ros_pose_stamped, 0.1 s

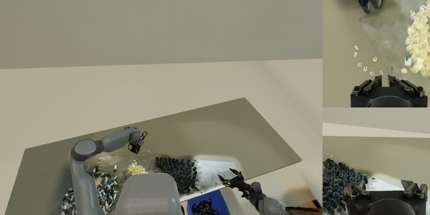R 290 -458 238, 75 31 -58, 37 -93 -1, 89. L 537 117 40, -1 0 -100, -82 57 0, 16. Camera -46 -69 1236, 67 -2 -75, -4 -100 -1
right_pose: {position: {x: 0.2899, y: -0.4578, z: 0.2385}, orientation: {x: -0.873, y: -0.166, z: -0.448, w: 0.092}}
right_gripper: {position: 0.0894}
left_pose: {position: {x: 0.5368, y: 0.1169, z: 0.0401}, orientation: {x: 0.465, y: -0.885, z: -0.001, w: 0.003}}
left_gripper: {position: 0.0164}

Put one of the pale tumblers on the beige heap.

left_pose: {position: {x: 0.5564, y: 0.1181, z: 0.0366}, orientation: {x: 0.469, y: -0.883, z: -0.001, w: 0.003}}
left_gripper: {position: 0.0156}
